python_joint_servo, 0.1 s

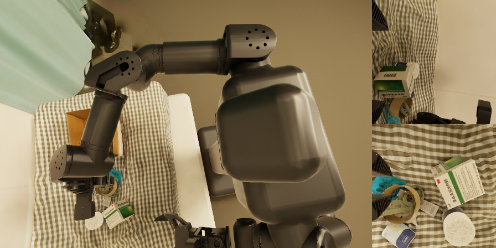R joints -94 -9 101 -72 -39 55 55, 520 29 138, -2 19 -98, 100 1 -2, 26. L joints 46 12 7 -148 12 22 -3, 366 229 177, 96 -15 -24, -15 -99 1, 94. Camera 208 31 953, -4 -22 -97, -99 17 0
right.servo_j([-1.634, -0.155, 1.762, -1.256, -0.686, 0.955, 0.964])
right.gripper.move(0.026)
left.servo_j([0.795, 0.204, 0.122, -2.582, 0.203, 0.383, -0.050])
left.gripper.move(0.094)

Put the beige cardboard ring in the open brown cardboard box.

right.servo_j([-1.620, -0.145, 1.770, -1.244, -0.678, 0.947, 0.959])
